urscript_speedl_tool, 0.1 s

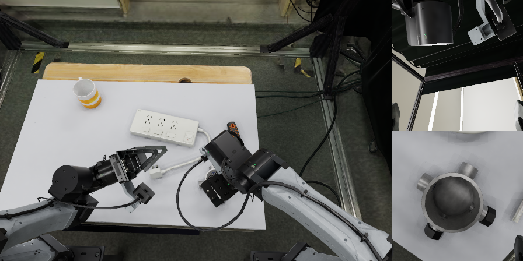R 84 714 193, -14 97 20, 78 -2 62, 98. L -83 581 220, 92 -24 31, 9 90 43, 97. Camera 832, 1 90 43, 100 -1 0

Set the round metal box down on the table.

halt
